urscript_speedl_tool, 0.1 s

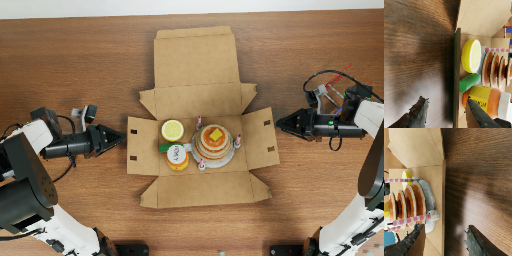R 221 807 321, -82 52 24, 54 84 4, 35. L -227 815 291, 80 51 30, 54 -84 2, 35. Camera 867, -3 93 36, 100 3 0

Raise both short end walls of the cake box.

speedl(in_tool([-0.001, -0.003, 0.033, 0.05, -0.03, 0.00]), a=5) # right
rq_move(159) # right
speedl(in_tool([0.000, 0.004, 0.040, 0.00, 0.02, 0.05]), a=5) # left
rq_move(161) # left
